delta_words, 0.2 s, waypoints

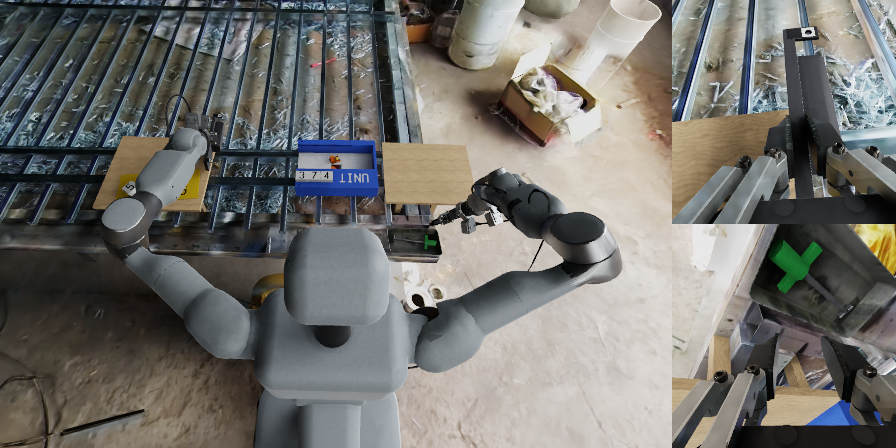R 376 1096 669, -44 88 19, -80 -28 -53, 37. L -442 1026 992, -8 67 74, 99 11 1, 12. Camera 1206, 2 86 51, 100 -3 0

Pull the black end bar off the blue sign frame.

R down 1 cw 3 open 1 L left 26 up 5 away 9 tipleft 1 close 12
